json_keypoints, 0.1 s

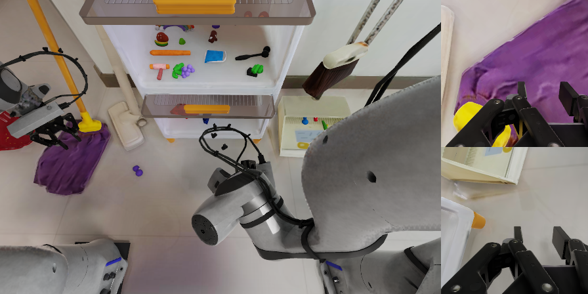R 281 -118 61, 57 -46 -68, -82 -24 -52, 43. L 384 555 73, -21 -18 -96, -67 74 1, 46. Camera 66 3 711, 43 1 -90, 2 -100 -1
{"right": {"points": [212.7, -63.4, 142.9, 306.9, -111.0, 77.7, 255.1, -125.9, 44.5]}, "left": {"points": [409.0, 576.4, 188.3, 361.4, 578.8, 73.4, 405.8, 530.3, 72.8]}}

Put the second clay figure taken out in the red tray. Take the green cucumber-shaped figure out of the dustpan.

{"right": {"points": [215.8, -104.4, 145.8, 317.8, -143.4, 86.7, 269.5, -168.9, 54.3]}, "left": {"points": [390.5, 538.0, 193.4, 346.0, 542.6, 77.4, 390.0, 493.9, 77.1]}}
